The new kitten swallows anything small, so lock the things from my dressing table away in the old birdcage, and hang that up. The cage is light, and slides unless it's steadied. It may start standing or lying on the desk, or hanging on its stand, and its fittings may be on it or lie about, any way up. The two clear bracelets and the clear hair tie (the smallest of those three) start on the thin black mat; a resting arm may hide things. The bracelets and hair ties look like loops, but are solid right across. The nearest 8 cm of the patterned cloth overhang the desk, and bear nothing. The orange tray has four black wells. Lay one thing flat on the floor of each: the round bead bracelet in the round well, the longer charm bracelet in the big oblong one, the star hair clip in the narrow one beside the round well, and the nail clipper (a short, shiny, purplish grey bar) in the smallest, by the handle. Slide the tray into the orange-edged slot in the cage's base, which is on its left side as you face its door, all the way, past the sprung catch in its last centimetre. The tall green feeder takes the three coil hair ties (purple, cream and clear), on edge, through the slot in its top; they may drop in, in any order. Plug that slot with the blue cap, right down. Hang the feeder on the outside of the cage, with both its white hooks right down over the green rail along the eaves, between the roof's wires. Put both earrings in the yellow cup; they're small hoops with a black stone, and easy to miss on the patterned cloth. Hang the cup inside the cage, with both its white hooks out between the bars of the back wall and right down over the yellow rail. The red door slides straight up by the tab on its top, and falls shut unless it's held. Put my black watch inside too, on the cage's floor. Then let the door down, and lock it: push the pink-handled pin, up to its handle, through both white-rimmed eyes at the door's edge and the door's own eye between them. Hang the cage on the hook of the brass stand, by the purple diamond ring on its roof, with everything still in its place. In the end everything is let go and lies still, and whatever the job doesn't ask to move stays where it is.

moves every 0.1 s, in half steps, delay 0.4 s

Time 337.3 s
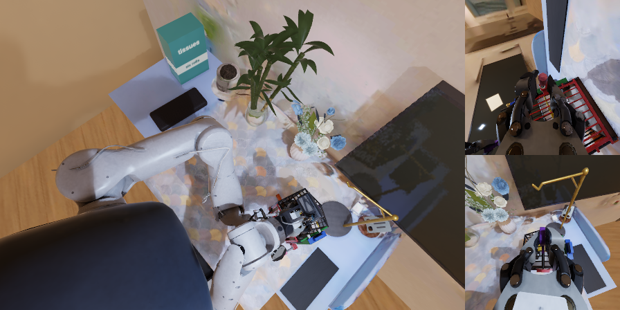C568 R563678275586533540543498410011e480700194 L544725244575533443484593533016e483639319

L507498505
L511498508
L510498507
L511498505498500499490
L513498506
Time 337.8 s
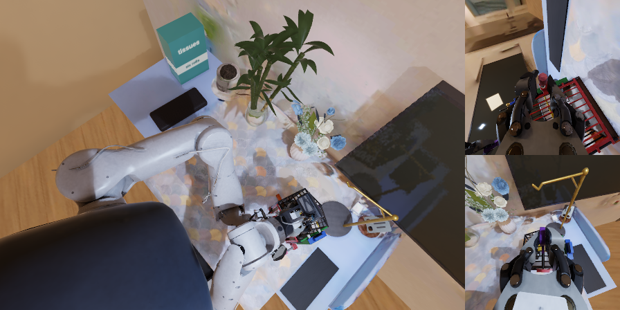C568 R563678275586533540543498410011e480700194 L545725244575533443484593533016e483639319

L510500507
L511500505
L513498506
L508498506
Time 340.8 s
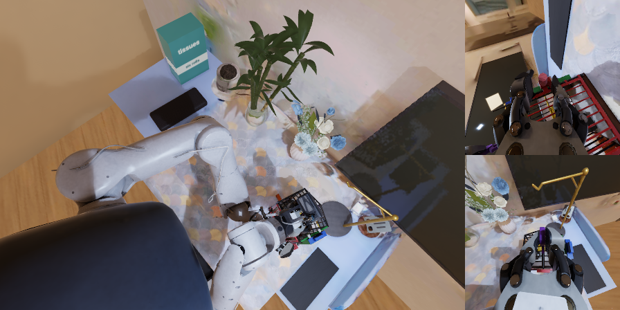C568 R563678275586533540543498410011e480700194 L549724248576532443485593532032e482639320

R500482503 L448492505
R504462505 L438488505
R517450529500490497490 L453496504
R533444547500484493490 L483502503
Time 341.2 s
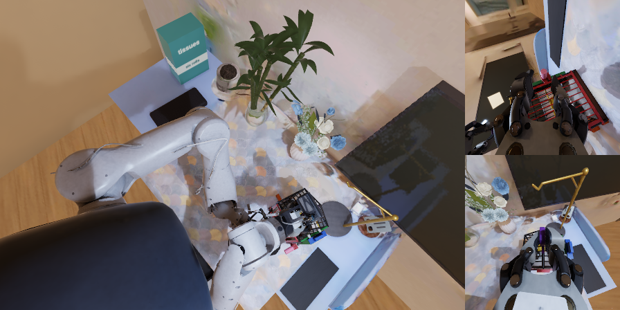C568 R563678275586533540543498410011e480699195 L536721249575532443485593532032e480635324

R543450554502480494490
R546454557503478495490
R543458547503482495490 Le494504508
R543460543503484495490e556472515 Le493504510
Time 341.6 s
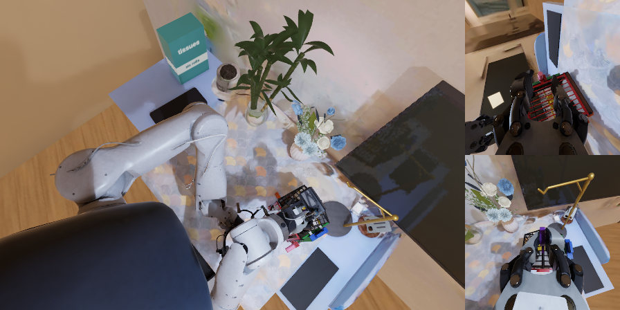C568 R565674281582535545549497413011e485697198 L528719250575532443485593532032e479634326

R541462539505484496490e556472510
R541462529503486495490
R537466521501490496490
R529470518502492497490
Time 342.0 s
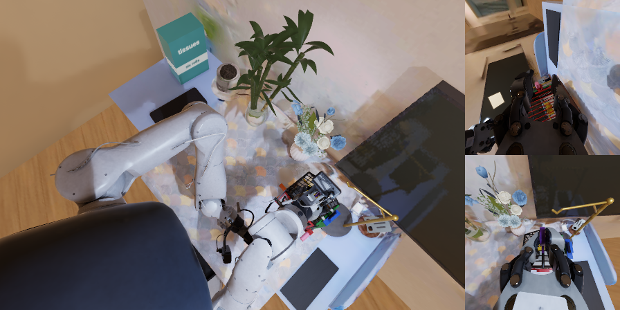C568 R571669291575535557561497421011e493693203 L528720251576532443485593533032e479634327

R522470513505492496490
R518472513505494496490
R516474509502496497490
R513476509502496497490e523486499
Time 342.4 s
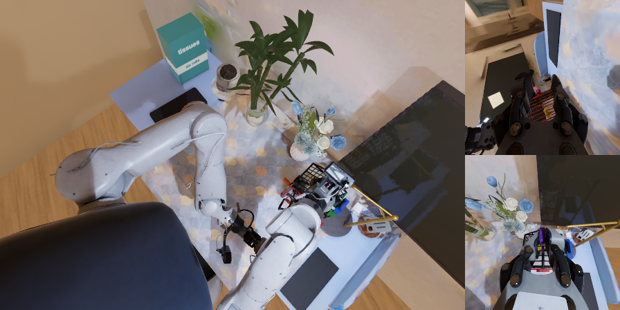C568 R579666298568535564569498428011e501689205 L528720250575532443485593532032e478635327

R511476508505496496490e521488498
R514478508503496495490
R514478508
R512478504
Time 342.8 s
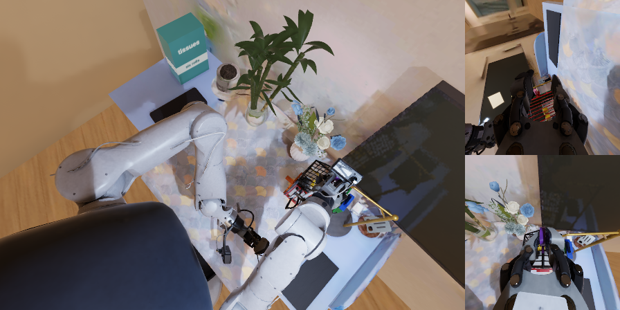C568 R581664300565535567572499431011e504687205 L528720250575532443485593532032e478635327

R506478502
R502480501
R502482501
R502482501
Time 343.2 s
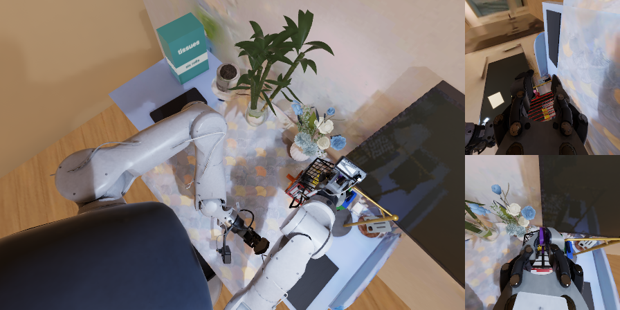C568 R583663301564534569574499432011e507685205 L528720250575532443485593532032e478635327

R502482501
R500484503
R499490502
R500496500
hold
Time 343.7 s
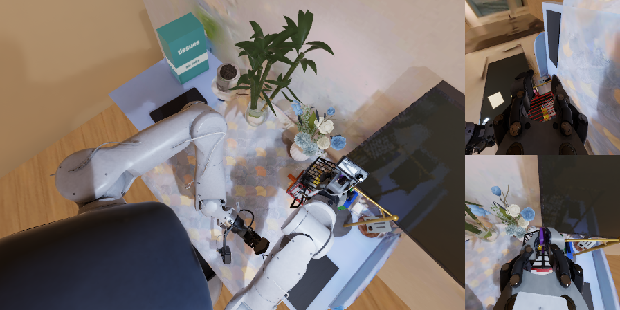C568 R583662301564533569574499432011e507685205 L528720250575532443485593532032e478635327

hold
hold
hold
R515502489499498502490
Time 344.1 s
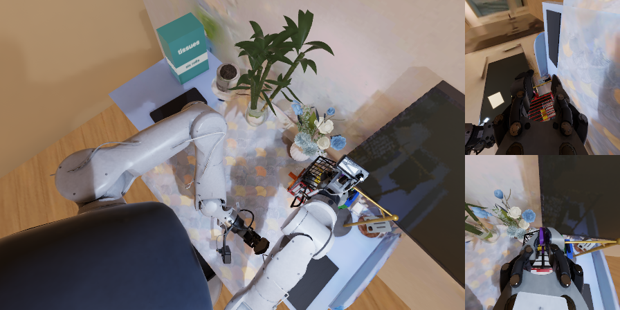C568 R583661301564532569574499432011e507685205 L528720250575532443485593532032e478635327

R530504477
R538508470
R533510474497502500490
R521508483
R516510487
R512512489
R511516491
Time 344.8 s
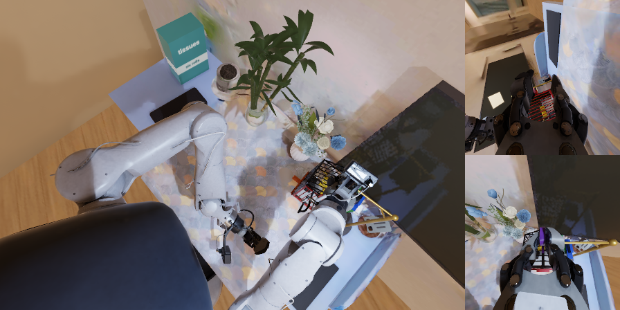C568 R588661298563533570574499433011e509684204 L528720250575532443485593532032e478635327

R509516491
R506516495
R505516496
R503518495
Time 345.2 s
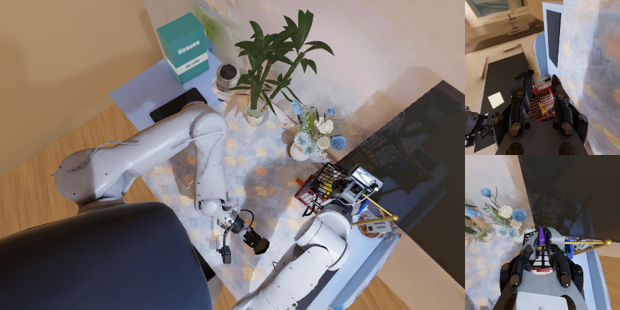C568 R591663295564533570574498433011e510684202 L528720250575532443485593532032e478635327

R503516495
R503512495
R502506497
R501506498
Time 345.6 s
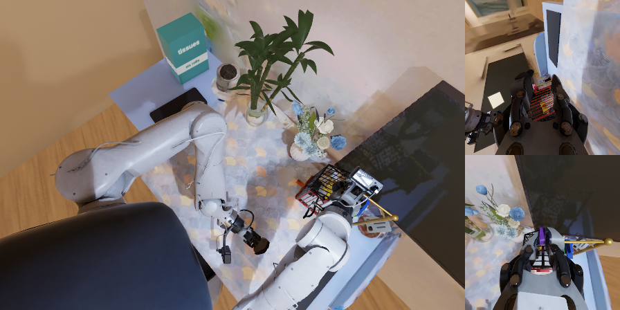C568 R592665295564533570574498433011e509685201 L528720250575532443485593532032e478635327

R501504498
R501504498
R501504498
hold
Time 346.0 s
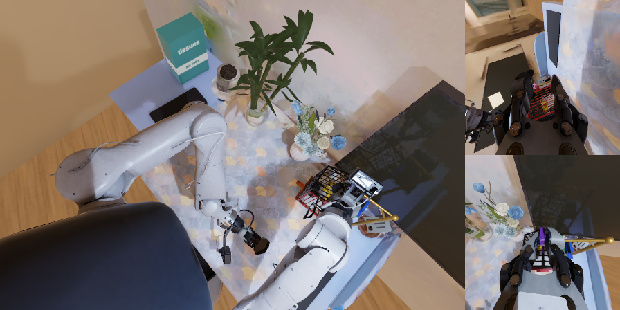C568 R592666294564533570574498433011e509686201 L528720250575532443485593532032e478635327

hold
R500504500
R500506500
R499504502
R499504502
R499504502
R497504500
R497504500
R499504502
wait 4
R498500499499500502530
R500500500499500502530
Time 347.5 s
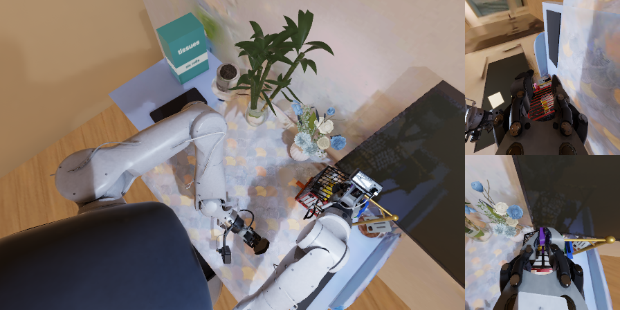C568 R592667294564533569574498433011e509686200 L528720250575532443485593532032e478635327

R500500500500500500523
R500502500500500500506
hold
hold
hold
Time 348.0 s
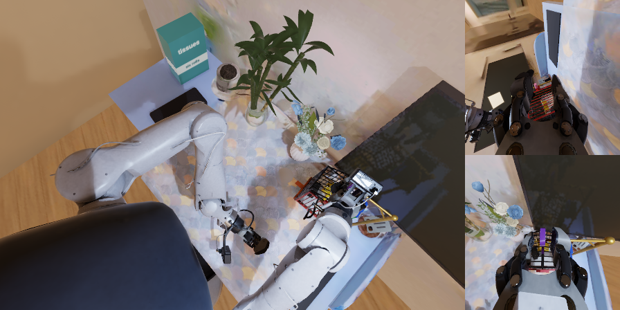C568 R592666294564533570574498433039e509686201 L528720250575532443485593532032e478635327

hold
hold
hold
hold
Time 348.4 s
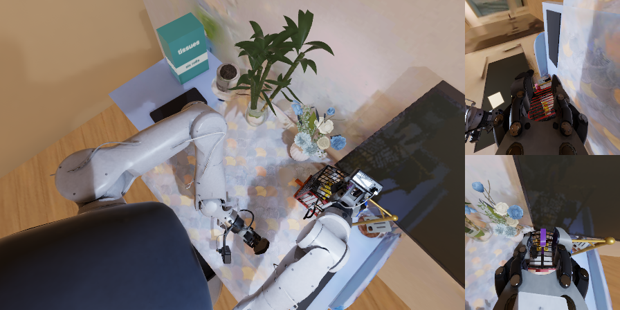C568 R592666294564533570574498433040e509686201 L528720250575532443485593532032e478635327

R482492477
R462480456
R476482468
R476482468
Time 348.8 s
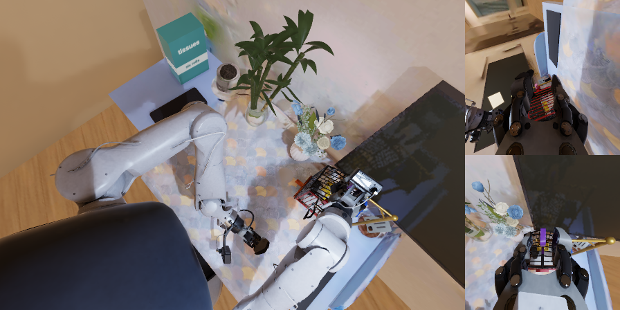C568 R592667294564534570574498433039e509686200 L528720250575532443485593532032e478635327

R462480456
R469478461
R471480465
R466482464
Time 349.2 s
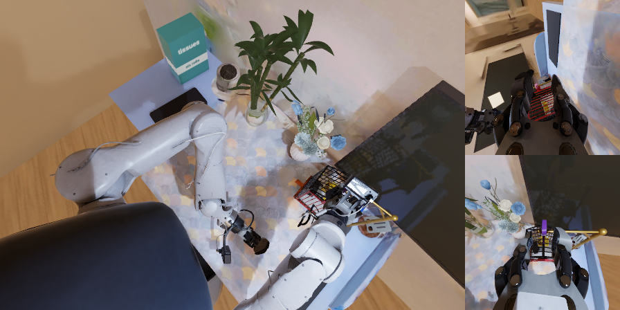C568 R586664288563534570574498433039e507689197 L528720250575532443485593532032e478635327

R469480468
R482488477
R487488481
R487490481
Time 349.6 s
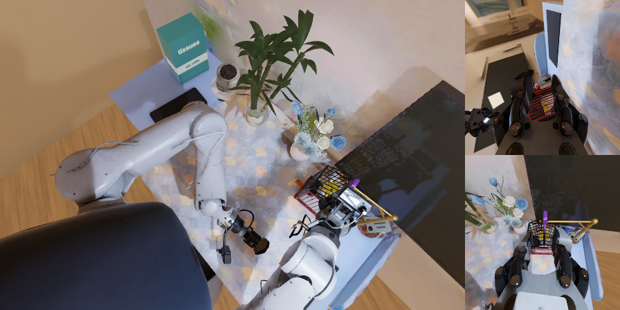C568 R578660281563534570575498433040e505691194 L528720250575532443485593532032e478635327

R488490482
R490492486
R492494487e510498482
R494494488e511498481
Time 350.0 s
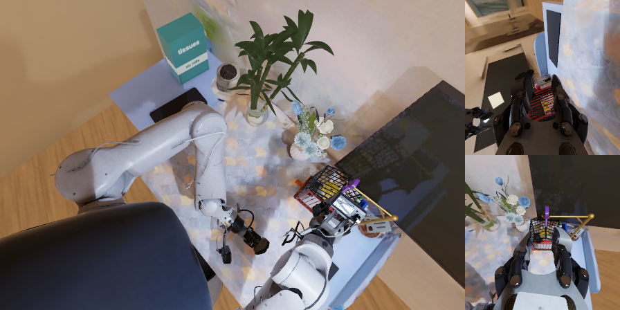C568 R574658278563534570575498433040e503692192 L528720250575532443485593532032e478635327

R492494490
R491492491
R493494493
R496498495
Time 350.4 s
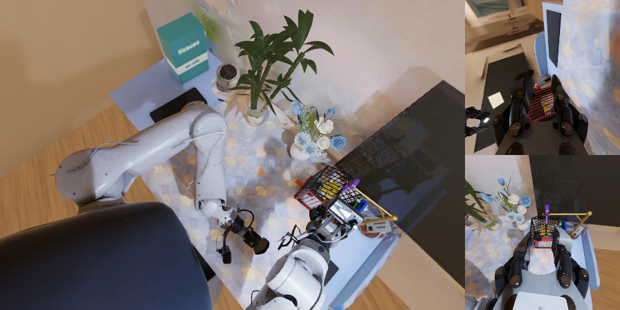C568 R571657275563534570574499433040e503693190 L528720250575532443485593532032e478635327

R500498497e509498491
Re509496491
R504498498
R501496498
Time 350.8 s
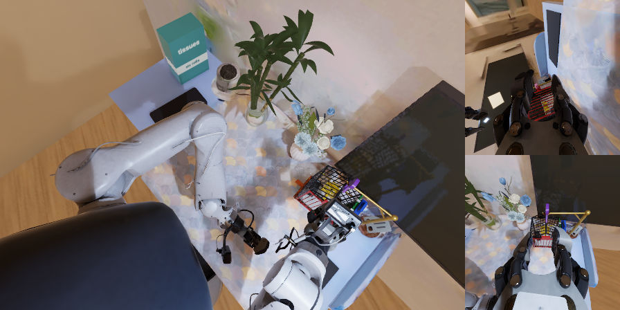C568 R570655274563534570574498433040e504693188 L528720250575532443485593532032e478635327

hold
hold
hold
hold
